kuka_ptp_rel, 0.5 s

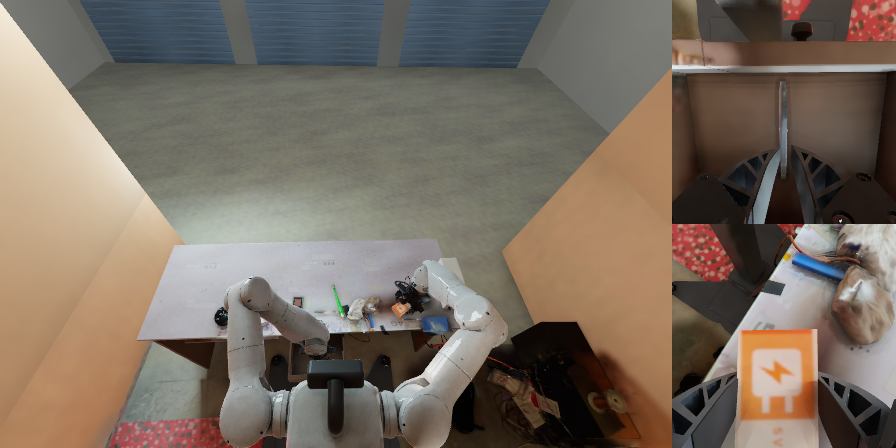R joints 23 -46 -67 -77 34 -29 53, 409 -309 77, -17 26 -95, 83 55 0, 48. L joints -12 -78 54 -119 2 13 -39, 229 69 -15, -1 1 -100, -3 100 1, 19. Camera -43 8 1246, 62 -1 -78, 0 -100 1

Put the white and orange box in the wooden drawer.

R: PTP_REL {A1 12.13, A2 1.68, A3 -0.63, A4 -9.69, A5 3.76, A6 5.73, A7 6.58}
R: GRIP(3.1)
L: PTP_REL {A1 -12.81, A2 7.67, A3 -2.21, A4 -7.70, A5 -3.96, A6 -6.71, A7 -4.15}
L: GRIP(73.5)
